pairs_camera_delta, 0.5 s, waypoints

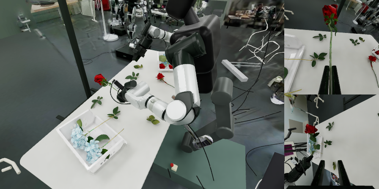R -52 -268 1125, -52 82 24, 43 1 90, 31. L -126 2 959, -42 4 91, 64 -70 33, 4. Camera 880, -1 -75 -66

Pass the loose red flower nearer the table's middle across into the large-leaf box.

R: position x=+0 y=+0 z=+0 rotation rx=+0.0 ry=+0.1 rz=+0.1 grip=+1 | L: position x=-10 y=+156 z=-126 rotation rx=-24.8 ry=+0.2 rz=+2.9 grip=-4
